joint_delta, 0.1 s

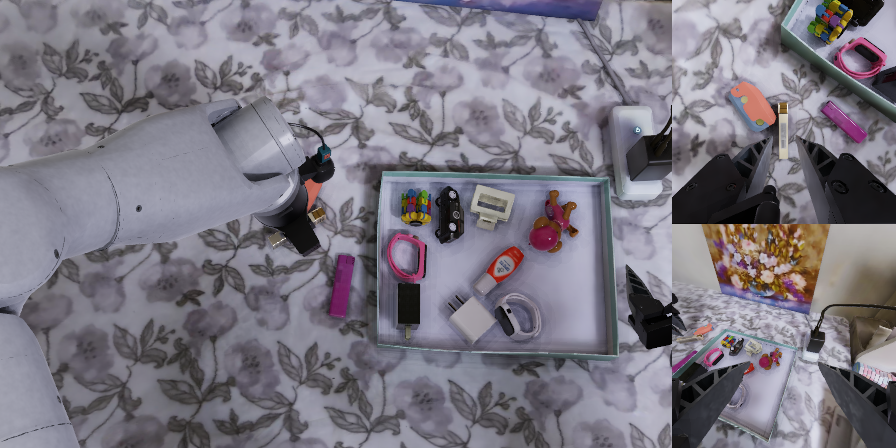R joints 13 26 -45 -132 65 15 -7, 360 -299 205, 80 22 -56, 28 -96 2, 78. L joints -4 -64 43 -80 -92 41 -9, 446 108 51, 7 -12 -99, -83 -55 1, 27. Camera 97 40 1091, 32 1 -95, 3 -100 0

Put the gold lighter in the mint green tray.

L520489504524505486496499
